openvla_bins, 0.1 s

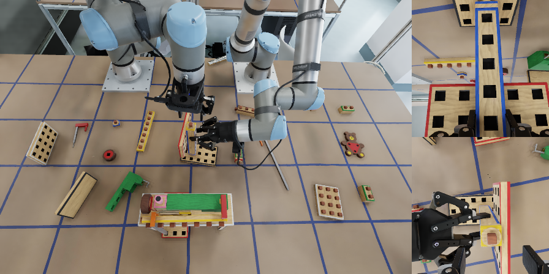R -48 -69 632, -4 50 86, -99 -14 3, 66. L -45 -9 732, -91 7 42, -16 86 -49, 32. Camera 809, 4 -50 -87

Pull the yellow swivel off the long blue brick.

128 129 130 128 128 128 191 128 128 128 128 128 128 0
